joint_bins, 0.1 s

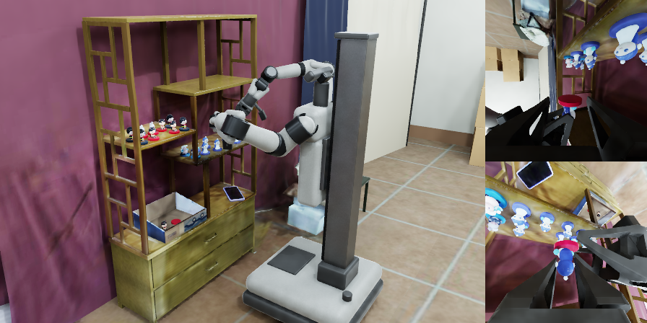R joints 29 141 94 -127 -4 -39 -42, 405 -8 627, 53 28 -80, -46 89 1, 30. L joints 42 123 74 -139 -71 -7 19, 396 15 593, 32 -88 -36, 94 35 -2, 64. Camera -720 1542 1115, 54 -77 -34, -82 -57 0

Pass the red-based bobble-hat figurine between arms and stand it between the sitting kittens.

128 128 128 128 128 128 128 55 128 133 128 129 130 130 126 181
